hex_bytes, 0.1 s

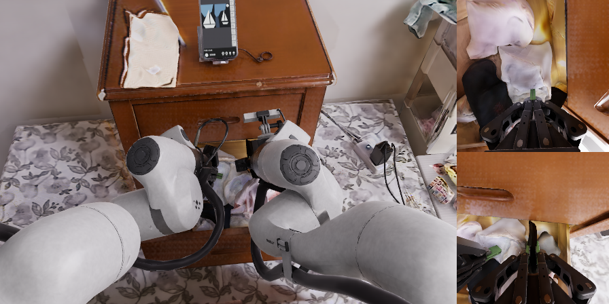R 68 849 605, -15 79 59, 97 1 24, 15. L -29 874 577, 35 83 43, 26 -53 81, 0. Camera 1123, 0 80 60, 100 0 0

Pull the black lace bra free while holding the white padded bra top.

88081D6F7800800800FF57F9801803800800800FFE
